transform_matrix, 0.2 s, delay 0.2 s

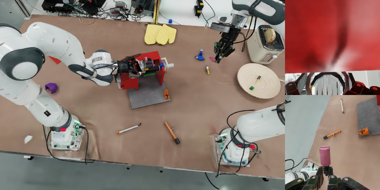R 327 -331 368, -62 22 -75, 77 36 -53, 12. L 355 71 213, 31 -88 -35, 95 32 4, 78. Camera -283 28 1110, 44 3 -90, 9 -100 1
right matrix: -0.152 0.770 -0.619 0.327 0.906 0.359 0.224 -0.331 0.395 -0.527 -0.752 0.368; gripper: 0.012
left matrix: -0.079 0.946 0.314 0.355 0.343 0.321 -0.883 0.071 -0.936 0.038 -0.350 0.213; gripper: 0.078

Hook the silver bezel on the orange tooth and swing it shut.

right matrix: -0.153 0.770 -0.619 0.327 0.906 0.359 0.222 -0.331 0.394 -0.527 -0.753 0.368; gripper: 0.000
left matrix: -0.088 0.946 0.312 0.352 0.333 0.323 -0.886 0.076 -0.939 0.026 -0.343 0.225; gripper: 0.038
